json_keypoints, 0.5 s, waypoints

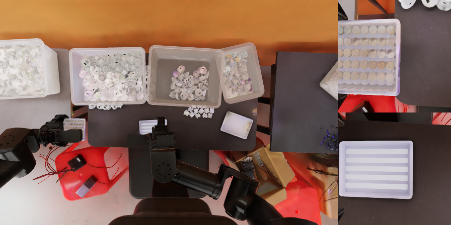R 156 31 39, 0 0 -100, 100 5 0, 107. L 169 454 53, -1 -2 -100, -100 2 1, 96. Camera 303 12 950, -7 -1 -100, 0 -100 1
{"right": {"points": [156.6, 31.7, 159.1, 92.8, 27.7, 39.3, 220.0, 34.7, 39.0]}, "left": {"points": [170.1, 456.0, 172.7, 111.1, 455.5, 53.1, 227.6, 452.7, 52.4]}}

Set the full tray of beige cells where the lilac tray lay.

{"right": {"points": [158.8, 42.6, 158.5, 95.6, 38.2, 38.3, 222.8, 45.3, 38.6]}, "left": {"points": [201.0, 578.2, 163.0, 145.1, 578.3, 43.3, 255.5, 577.2, 42.7]}}
